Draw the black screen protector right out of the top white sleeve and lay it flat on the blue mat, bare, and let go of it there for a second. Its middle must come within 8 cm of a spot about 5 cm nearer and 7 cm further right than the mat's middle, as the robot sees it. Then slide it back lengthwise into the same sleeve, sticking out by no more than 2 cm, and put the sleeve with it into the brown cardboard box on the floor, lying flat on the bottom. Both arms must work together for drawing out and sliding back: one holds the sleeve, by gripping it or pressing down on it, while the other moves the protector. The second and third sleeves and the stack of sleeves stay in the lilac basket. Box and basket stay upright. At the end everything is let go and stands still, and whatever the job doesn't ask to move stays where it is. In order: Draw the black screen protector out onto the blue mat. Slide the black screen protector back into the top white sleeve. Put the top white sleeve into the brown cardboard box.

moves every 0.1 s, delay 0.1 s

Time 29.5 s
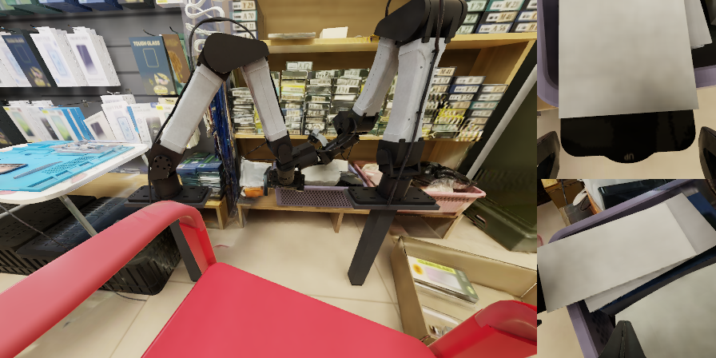C530 R540580420436570532548504588000 L516597403510581558598501480088

R466513502504488501500 L503491503506500497510
R470513501504489501500 L505490503507500496506
R470516500503490501500 L507488504511500495500
R470517502503491501500 L506488504515499494500
R470520505503493501500 L504489502517499495500
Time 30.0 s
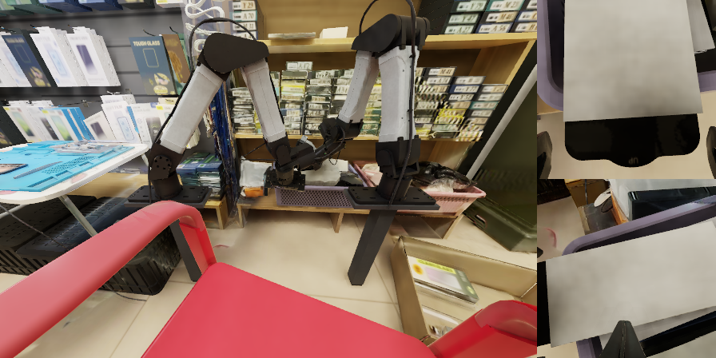C530 R528587420431569523535503594000 L516596404512578562598500481098

R474520506503496500500 L504491501518500495500
R484516505 L502494501517500496500
R492513505 L500496501516499497500
R499513501501501498500 L500497502513499498500
R502514497499501497500 L500496503510500499500
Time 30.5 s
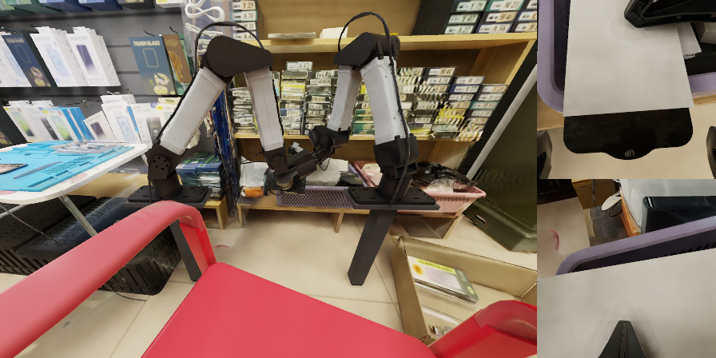C530 R521593421430568520531503595000 L516596403515568572598500480098

R506517491496502494500 L499496504507500499500
R509519488495502493500 L499496503505500500500
R510520487494502492500 L499497502504500500500
R512523485493502491500 L499497501503500500500
R513525482492503490500 L499497501503500501500
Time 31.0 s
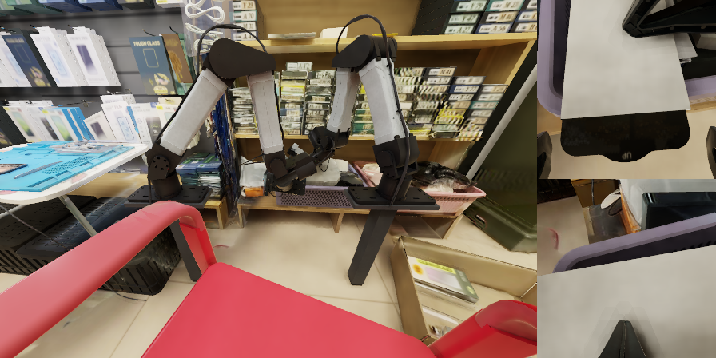C530 R522594421430568520531504595000 L516596403516565575598500479098

R515527481491503489500 L499498500503500501500
R516528480491503489500 L499498500503500501500
R516529479490503489500 L499498500503500501500
R517531477489503488500 L498498500503500501500
R518532475488503487500 L499498500503500501500
R519534474488503487500 L498498501
R519533474488503487500 L498498501
R519533474488503487500 L499498501
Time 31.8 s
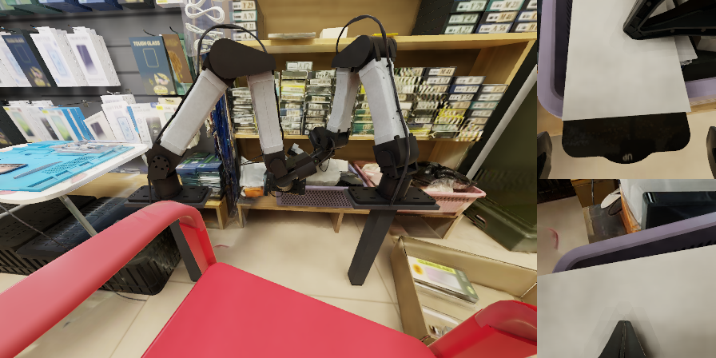C530 R522594421430568520531504595000 L516596403516564575598500480098

R519533474488503487500 L499498500
R519533474488503487500 L499498500
R519533474488503487500 L499498500
R519533474488503487500 L499498500
R519533474488503487500 L499498501
R519533474488503487500 L499498501
R519533474488503487500 L499498501
R519533474488503487500
R519533474488503487500
R519533474488503487500 L498499501503497501495
R519533474488503487500 L497500503503494501495
R519533474488503487500 L499500502502495500490
R519533474488503487500 L503499501501497499491
R519533474488503487500 L503498500501499499490
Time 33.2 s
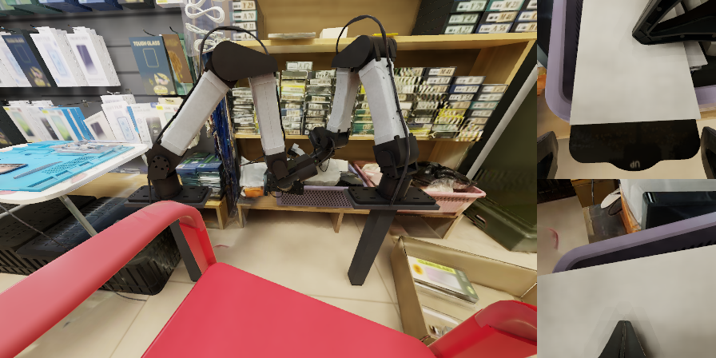C530 R522594421430568520531504595000 L515596404512562578599502483086

R519533474488503487500 L503498500500499499490
R519533474488503487500 L503499500500499499490
R519533474488503487500 L501499500500499500493
R519533474488503487500
R519533474488503487500
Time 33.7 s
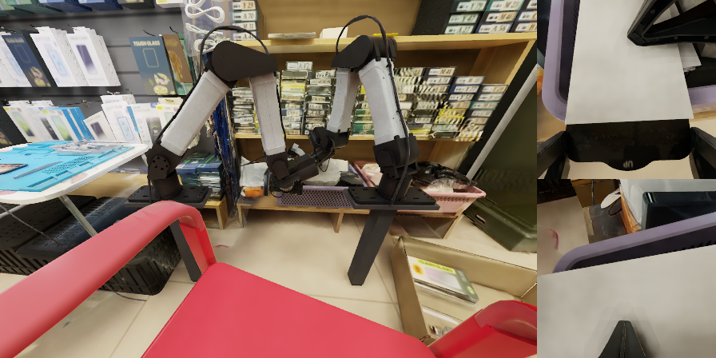C530 R521594421430568520531504595000 L516596404513561578598502483075

R519533474488503487500
R519533474488503487500 L500500500500499500505
R519533474488503487500
R519533474488503487500 L497501497500498500500
R519533474488503487500 L496501493499498500500
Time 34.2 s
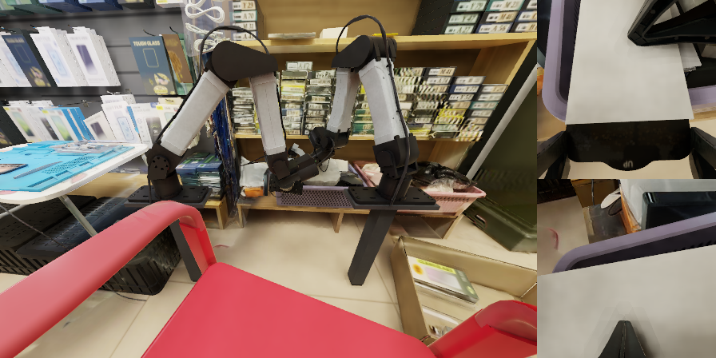C530 R521594421430568520531504595000 L516596404512562578599502483075

R519533474488503487500 L493503484498497500500
R519533474488503487500 L491504476498497500500
R520533474488503487500 L490504469497498500500
R520533474488503487500 L489505465496498500500
R520533474488503486500 L489506465495498500500
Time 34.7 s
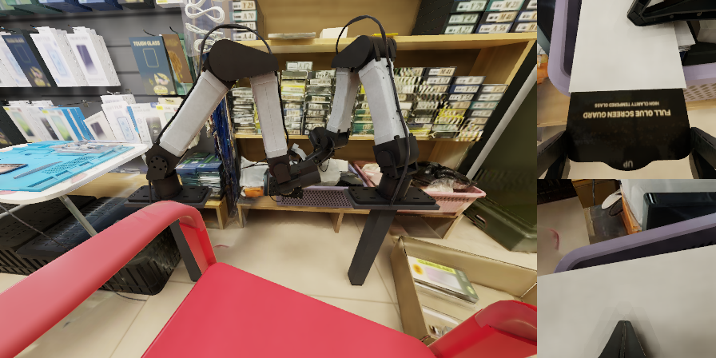C530 R521594421429568520531504595000 L515596397511561579599502484075

R520533475488503486500 L489506465494498500500
R520533475488503486500 L490505467494498500500
R520533475488504486500 L491504468494498499500
R520534475488504486500 L492503470495498499500
R521534475488504486500 L492502471495498500500
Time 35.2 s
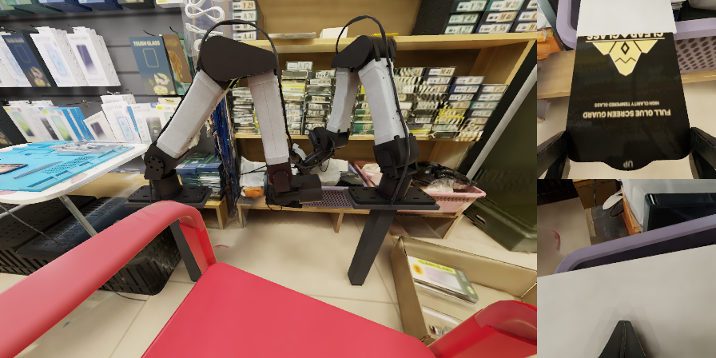C530 R521594421429568519530505595000 L513596385512561578599501484075

R521534475489504486500 L492501472496497500500
R521533475489504486500 L491500472497497500500
R521533475489504486500 L490500471498497500500
R521533475489504486500 L489500472498497501500
R521534475489504486500 L490501481498497501500
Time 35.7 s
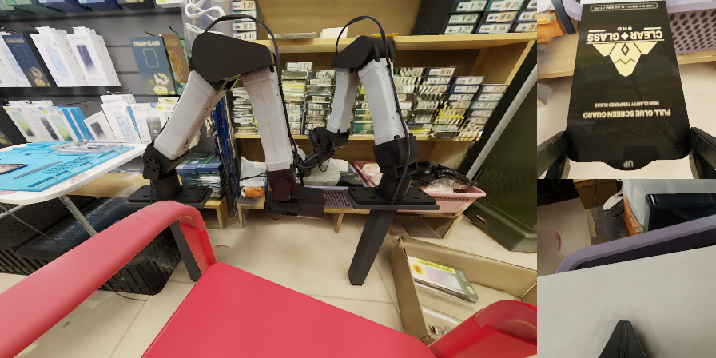C530 R521594421429567519530505595000 L512596375512561578599501484075

R521534475489504486500 L491500485498497501500
R521533475489504486500 L491501487499497501500
R521533475489504486500 L492501486
R521533475489504486500 L493501487
R521533475489504486500 L492501491499499503500
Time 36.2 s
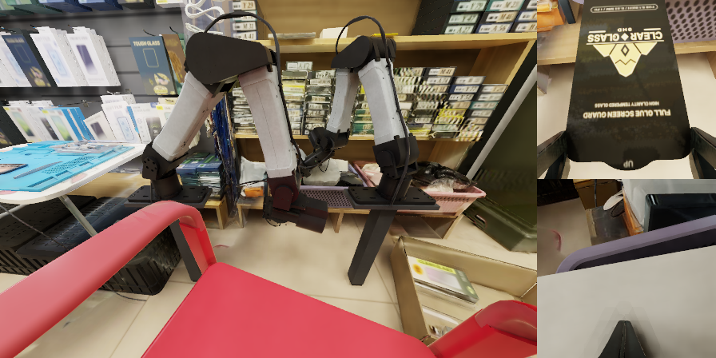C530 R521594421429567519530505595000 L511595368513561578599498485075

R521533475489504486500 L493501493499499504500
R521534475489504486500 L494501493499500504500
R521533475489504486500 L495502492499501504500
R521533475489504486500 L495502493499501503500
R521534475489504486500 L494502496499500504500
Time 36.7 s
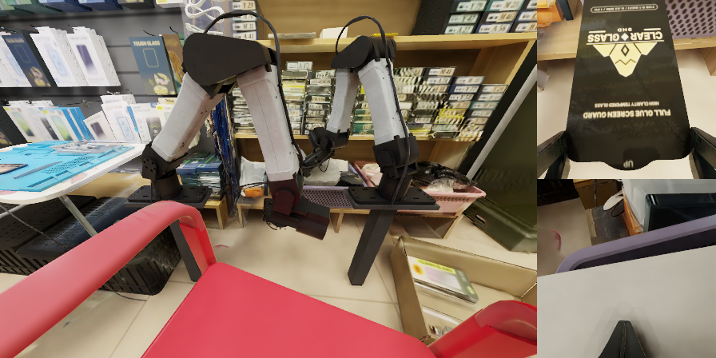C530 R521594421429567519530505595000 L512595365514561578599498484075

R521533475489504486500 L494502499499499504500
R521533475489504486500 L494502500499499504500
R521533475489504486500 L493502500499499504500
R521533475489504486500 L493502499499500504500
R521533475489504486500 L493502499499500504500
R521533475489504486500 L493502500499500504500
R521533475489504486500 L493502500499499504500
R521533475489504486500 L493502500499499504500
R521533475489504486500 L493502500499500504500
R521533475489504486500 L493502500499500504500
R521533475489504486500 L493502500499500504500
R521533475489504486500 L493502500499500504500
R521533475489504486500 L493502500499500504500
R521533475489504486500 L493502500499499504500
R521533475489504486500 L493502500499499504500
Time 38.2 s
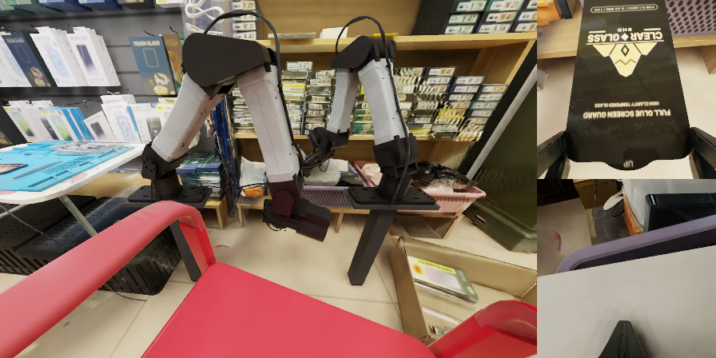C530 R521594421429567519530505595000 L512595365514561578599498484075

R521533475489504486500 L495501500499500503500
R521533475489504486500 L496501500
R521533475489504486500 L497501500
R521533475489504486500 L497501500
R521533475489504486500 L498501500
R521533475489504486500 L498501499
R521533475489504486500 L498501499
R521533475489504486500 L498500500
R521533475489504486500 L498501500
R521533475489504486500 L499496500498504501500
R521533475489504486500 L500491500497507502500
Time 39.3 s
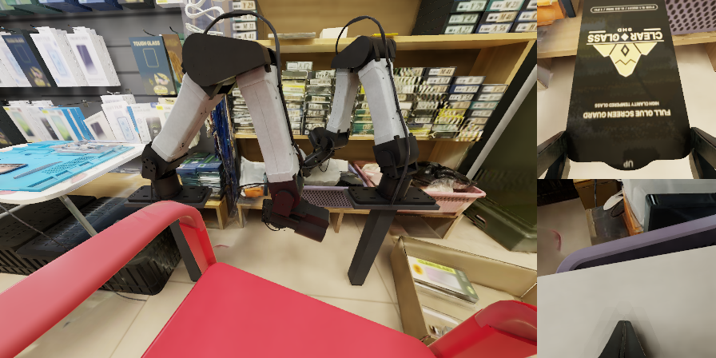C530 R521594421429567519530505595000 L510595365513562578599500484075

R521533475489504486500 L493475504495514504500
R521533475489504486500 L492457505493518504500
R521533475489504486500 L478439511491523508500
R521533475489504486500 L467431516489526512500
R521533475489504486500 L449433519486526516500
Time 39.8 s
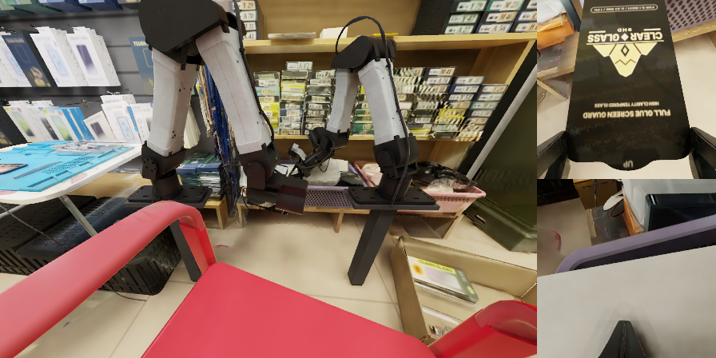C530 R521594421429567519530505595000 L500583368519568571594509466075

R521533475489504486500 L437437519483524519500
R521533475489504486500 L432444517479520520500
R521533475489504486500 L428451513475517520500
R521533475489504486500 L430455512474512517500
R521533475489504486500 L437452510473508512500
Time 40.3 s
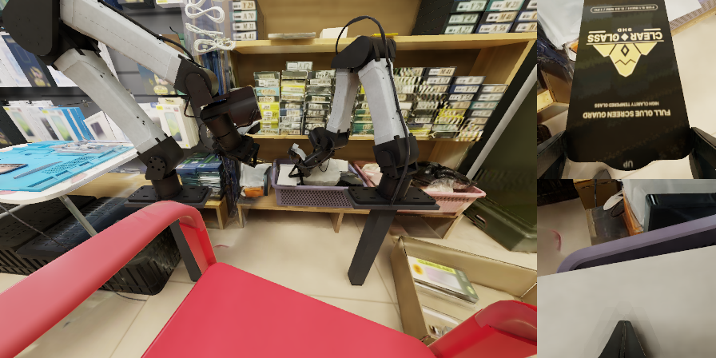C530 R521594421429567519530505595000 L473553382518586548586509450075

R521533475489504486500 L443451514476502505500
R521533475489504486500 L445452517480497501500
R521533475489504486500 L441460520488490498500
R521533475489504486500 L441464523494484496500
R521533475489504486500 L439471522501478495500
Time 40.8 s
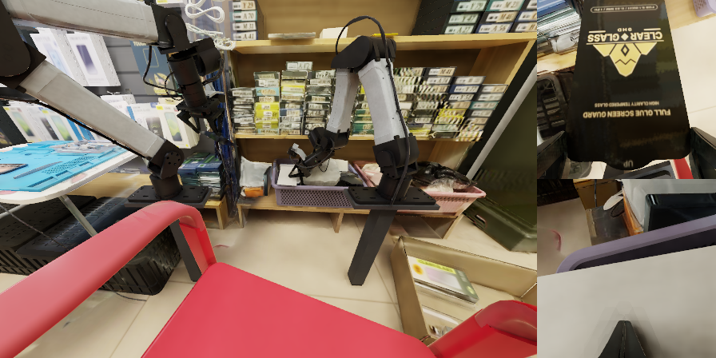C530 R521594421429567519530505595000 L448537393506595531595504471075

R521533475489504486500 L439474523507473496500
R521533475489504486500 L440479519513471498500
R521533475489504486500 L442480518516470499500
R521533475489504486500 L441480517520470502500
R521533475489504486500 L438479518524470505500
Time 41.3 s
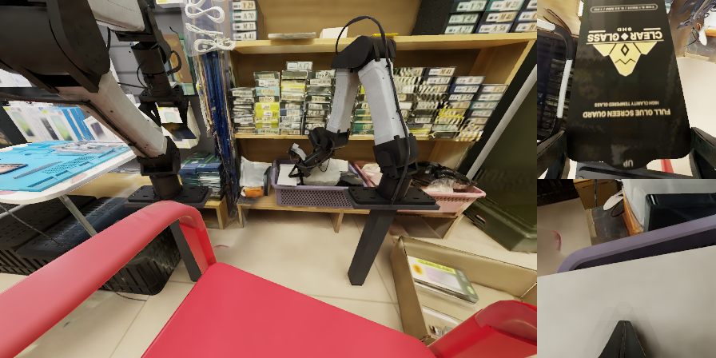C530 R521594421429567519530505595000 L420532396491595531598503520075

R521533475489504486500 L433478515527470510500
R521533475489504486500 L429480512527471513500
R521533475489504486500 L424480507528471517500
R521533475489504486500 L418478504528471521500
R521533475489504486500 L416477498528471525500
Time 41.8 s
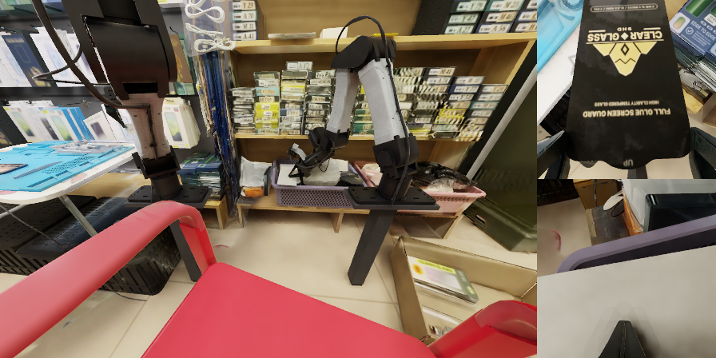C530 R521594421429567519530505595000 L393531393464586537576504565075

R521533475489504486500 L414475494527471528500
R521533475489504486500 L414478489524471530500
R521533475489504486500 L413478484522470531500
R521533475489504486500 L417485480518470529500
R521533475489504486500 L420491476515469527500
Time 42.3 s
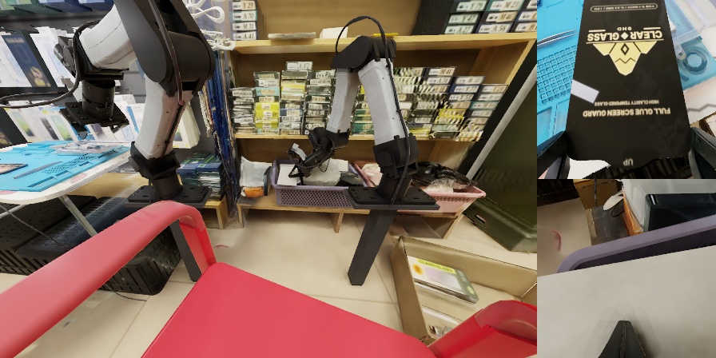C530 R521594421429567519530505595000 L363538383432569526538502592075

R521533475489504486500 L434495478511474522500
R521533475489504486500 L444496480509478519500
R521533475489504486500 L460492486507485515500
R521533475489504486500 L472495491505490511500
R521533475489504486500 L481488497505494510500
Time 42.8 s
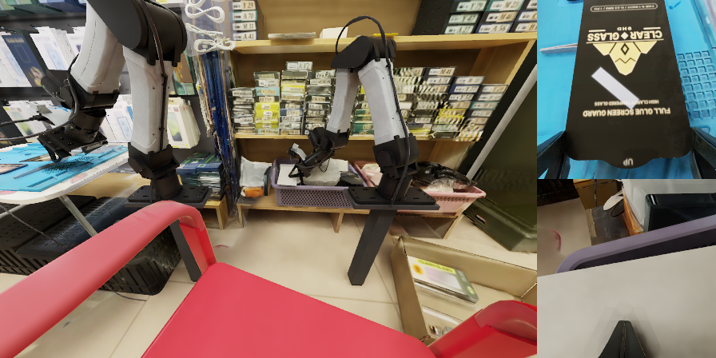C530 R521594421429567519530505595000 L350551374426567508514503599075

R521533475489504486500 L484482500505496511500
R521533475489504486500 L485478501505498511500
R521533475489504486500 L486478501505498511500
R521533475489504486500 L486479502504498511500
R521533475489504486500 L487479502504499511500
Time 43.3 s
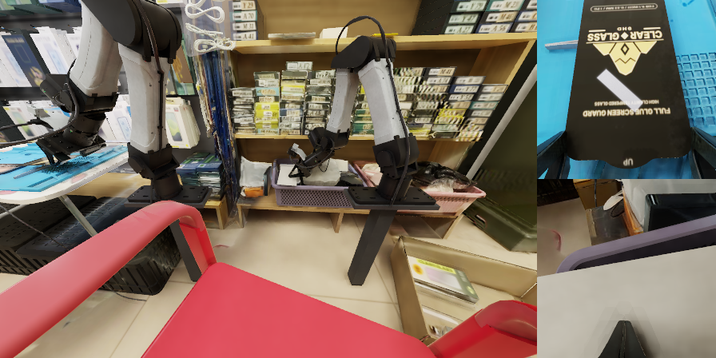C530 R521594421429567519530505595000 L349552374426567507512503599075

R521533475489504486500 L487479502505499511500
R521533475489504486500 L487480503505499510500
R521533475489504486500 L487480503505499510500
R521533475489504486500 L487480503505499510500
R521533475489504486500 L487479503505499510500
R521533475489504486500 L487479503505499510500
R521533475489504486500 L487479503505499510500
R521533475489504486500 L487479503505499510500
R521533475489504486500 L487480503505499510500
R521533475489504486500 L488480503504499510500
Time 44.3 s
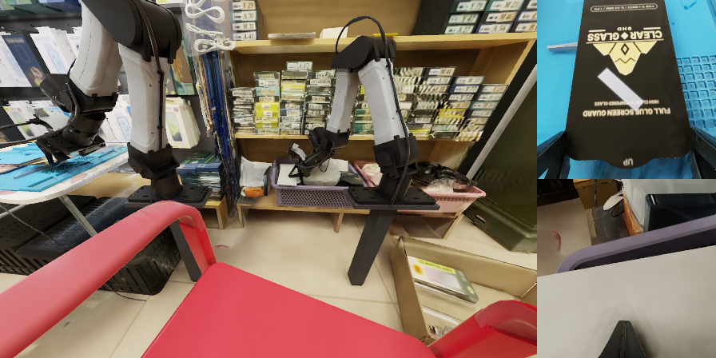C530 R521594421429567519530505595000 L348551373425566506511503599075

R521533475489504486500 L490483503504500509500
R521533475489504486500 L492485503503500507500
R521533475489504486500 L493486502503500507500
R521533475489504486500 L493487502503500506500
R521533475489504486500 L493487502503500506500
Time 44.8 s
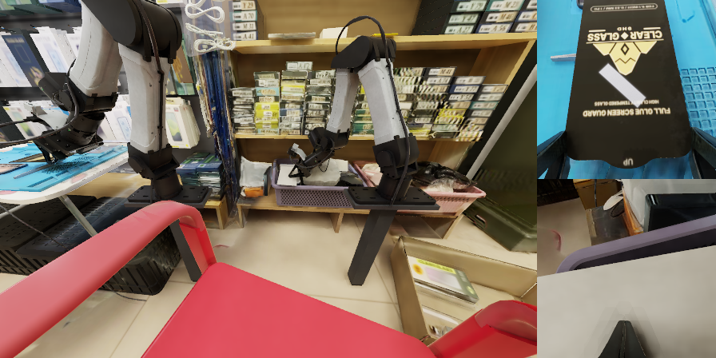C530 R521594421429567519530505595000 L347550374423564507510502599075

R521533475489504486500 L494487502502500506500
R521533475489504486500 L494487503502500506500
R521533475489504486500 L494487503503500506500
R521533475489504486500 L494487503502500506500
R521533475489504486500 L494491503502500506500
R521533475489504486500 L494495502502500506500
R521533475489504486500 L495503502502500506500
R521533475489504486500 L496511502502501506500
R521533475489504486500 L495512502502501505500
R521533475489504486500 L493507503502501506500
R521533475489504486500 L490497504503501508500
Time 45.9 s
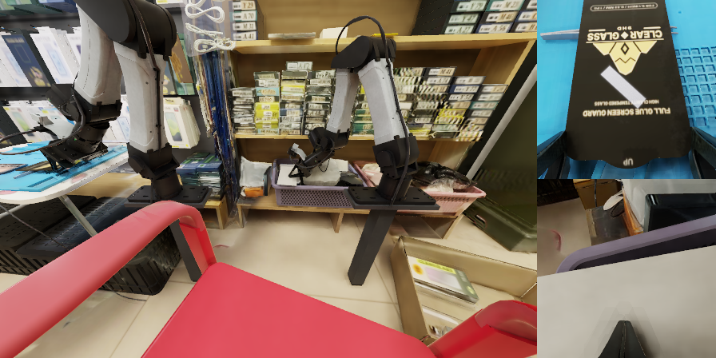C530 R521594421429567519530505595000 L348556373424564506510502599075

R521533475489504486500 L493496503502501507500
R521533475489504486500 L494495503502501505500
R521533475489504486500 L495495502502501504500
R521533475489504486500 L495495502501501504500
R521533475489504486500 L496495502501501503500
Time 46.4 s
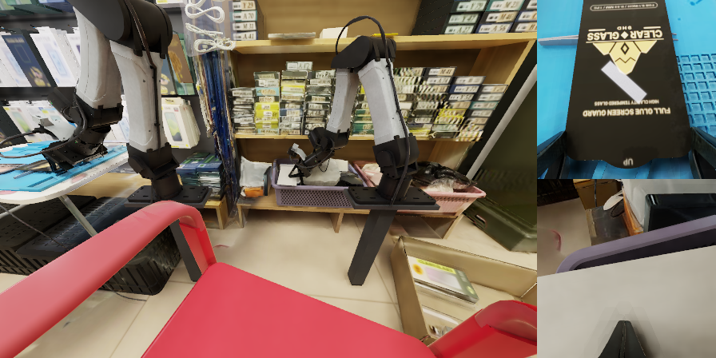C530 R521594421429567519530505595000 L347557373422562507510501600075

R521533475489504486500 L496495503501501503500
R521533475489504486500 L496495503501501503514
R521533475489504486500 L496495503501501503514
R521533475489504486500 L496495503501501503510
R521533475489504486500 L496496502501501503500
